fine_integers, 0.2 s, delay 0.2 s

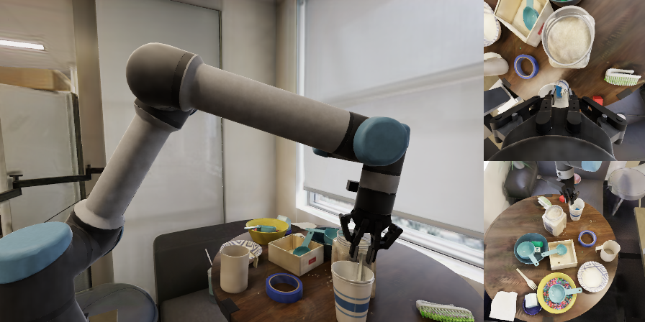R 645 -200 147, -13 10 -99, 78 -61 -16, 26. Camera 161 -549 409, 44 89 -8, 90 -44 -1
64503,-20048,14742,-26869,-13121,1056,2575

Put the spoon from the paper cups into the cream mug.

64515,-19843,14529,-26848,-13118,1081,0
